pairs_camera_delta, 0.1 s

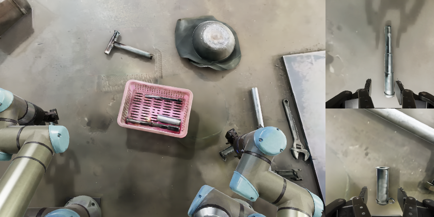R 274 157 891, -1 24 97, 49 85 -20, 54. L -451 56 911, 0 25 97, -94 33 -9, 43. Camera 973, 0 -24 -97

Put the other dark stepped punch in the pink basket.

R: position x=+0 y=+0 z=+0 grip=-1 | L: position x=-10 y=+8 z=+0 rotation rx=+0.4 ry=-1.1 rz=-2.9 grip=-1
